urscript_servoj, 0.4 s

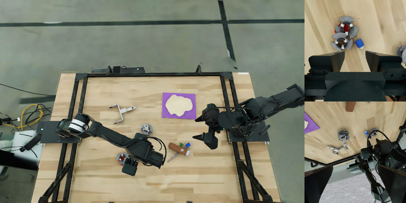R joints 22 58 61 -49 17 35, -56 -177 267, 2 72 -70, -94 26 24, 80. L joints -23 128 106 -82 -1 -2, -130 107 86, 9 22 -97, 95 -33 1, 44. Camera -291 4 1042, 43 1 -91, -1 -100 -1
servoj([0.3835, 1.0092, 1.0581, -0.8555, 0.2898, 0.6184]) # right
rq_move(0) # right
servoj([-0.4012, 2.2268, 1.8581, -1.4302, -0.0104, -0.0311]) # left
rq_move(115) # left

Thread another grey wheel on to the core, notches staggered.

servoj([-0.5009, 2.3086, 1.8694, -1.4282, -0.0014, -0.2630]) # left
rq_move(113) # left
